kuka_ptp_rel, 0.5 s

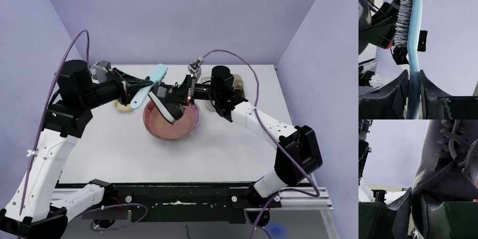R joints 30 93 68 18 -49 65, 302 46 295, 18 98 -8, 31 -13 -94, 11. L joints -14 63 77 -30 35 -87, 261 102 414, 61 -76 -22, 22 -10 97, 16. Camera -111 12 849, 50 0 -86, 0 -100 0

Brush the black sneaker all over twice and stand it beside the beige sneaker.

R: PTP_REL {A1 -4.68, A2 1.75, A3 1.10, A4 7.78, A5 -8.34, A6 15.69}
R: GRIP(0.0)
L: PTP_REL {A1 -2.76, A2 -7.17, A3 -12.04, A4 8.04, A5 -0.57, A6 -3.81}
L: GRIP(0.0)
